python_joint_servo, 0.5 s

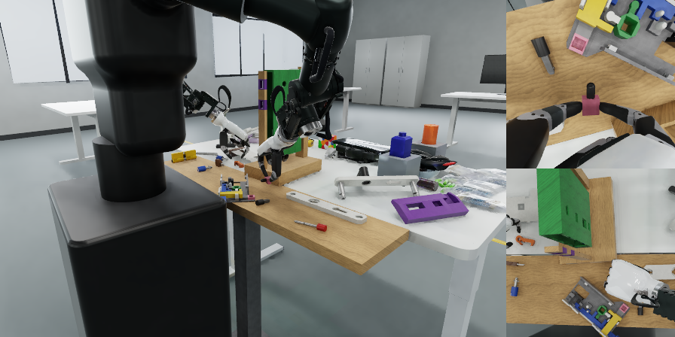R joints 54 -31 -12 82 -130 -18 10, 295 -99 51, 2 11 -99, 13 99 11, 17, tips -3 117 203, -4 155 208, -13 120 143, -34 125 145, -52 130 146. L joints -45 38 -4 -70 102 3 -1, 394 221 29, -13 -23 -97, 86 -50 0, 34, tips 11 108 207, 12 162 212, 20 120 144, 41 126 145, 59 131 145. Camera -231 -769 348, 55 78 -30, 81 -58 -1
right.servo_j([0.948, -0.543, -0.217, 1.432, -2.277, -0.309, 0.181])
right.gripper.move(0.017)
right.move_thumb(-0.003, 0.117, 0.203)
right.move_index(-0.004, 0.155, 0.208)
right.move_middle(-0.013, 0.120, 0.143)
right.move_ring(-0.034, 0.125, 0.145)
right.move_little(-0.052, 0.130, 0.146)
left.servo_j([-0.783, 0.667, -0.070, -1.228, 1.786, 0.051, -0.026])
left.gripper.move(0.034)
left.move_thumb(0.011, 0.108, 0.207)
left.move_index(0.012, 0.162, 0.212)
left.move_middle(0.020, 0.120, 0.144)
left.move_ring(0.041, 0.126, 0.145)
left.move_little(0.059, 0.131, 0.145)

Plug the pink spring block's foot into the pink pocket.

right.servo_j([0.807, -0.643, -0.263, 1.828, -2.302, -0.147, -0.382])
right.gripper.move(0.000)
left.gripper.move(0.038)
